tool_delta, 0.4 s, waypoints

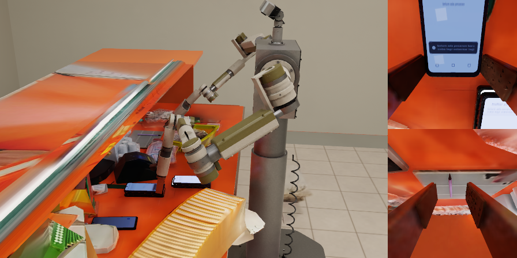R -150 805 2269, -66 75 9, -12 0 -99, 39. L -142 847 1621, -18 98 1, 4 0 100, 76. Camera 884, 0 34 94, 100 0 0

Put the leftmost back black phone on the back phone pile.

R500500500500500500499 L500500500500500501508
